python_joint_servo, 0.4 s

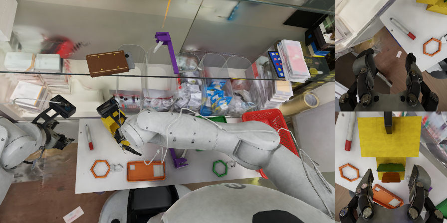R joints -25 -100 0 -69 -30 42 66, 352 178 83, 24 19 -95, 64 -77 1, 78. L joints 108 -31 -101 -112 34 -25 -62, 324 384 126, 29 -23 -93, -62 -79 0, 62. Camera 139 197 855, 34 -23 -91, -7 -97 22
right.servo_j([-0.445, -1.740, -0.004, -1.203, -0.522, 0.730, 1.155])
right.gripper.move(0.078)
left.servo_j([1.882, -0.548, -1.758, -1.960, 0.600, -0.443, -1.074])
left.gripper.move(0.062)

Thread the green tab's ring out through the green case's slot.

right.servo_j([-0.448, -1.741, -0.006, -1.201, -0.523, 0.719, 1.153])
right.gripper.move(0.070)
